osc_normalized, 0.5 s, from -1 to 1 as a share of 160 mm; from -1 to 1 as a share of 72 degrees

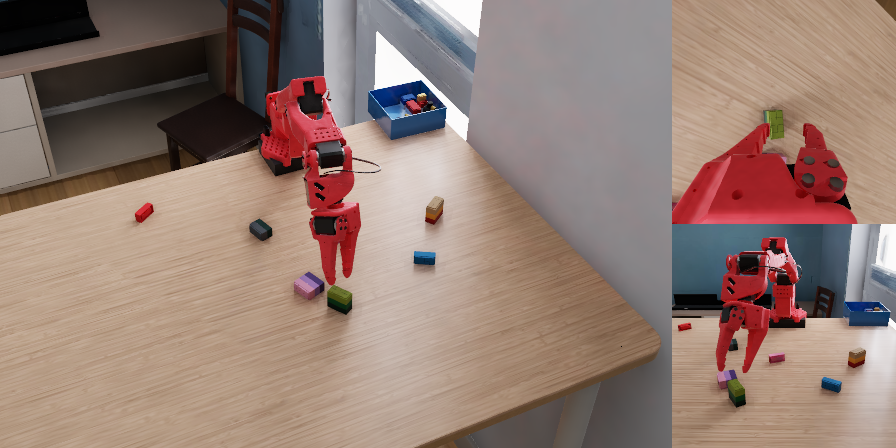R -76 -335 64, -9 -46 -88, -84 -44 32, 30. Camera -429 -1102 857, 32 70 -64, 91 -41 0

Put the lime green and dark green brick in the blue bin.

[-0.009, 0.008, -0.109, 0.002, -0.002, -0.002, 0.50]
